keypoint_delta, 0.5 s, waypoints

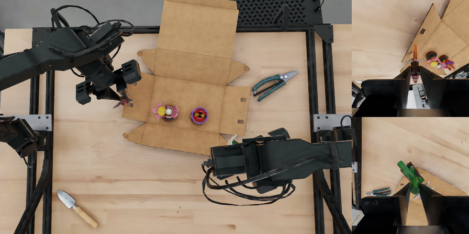R 158 671 -27, 0 100 0, -94 1 -35, 17. L -175 729 128, 33 87 -37, 92 -20 34, 18. Camera 847, -2 100 9, 100 2 0

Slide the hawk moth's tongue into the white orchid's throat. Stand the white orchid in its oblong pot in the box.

R427502634479501500516501503 L514491514547444472593459509
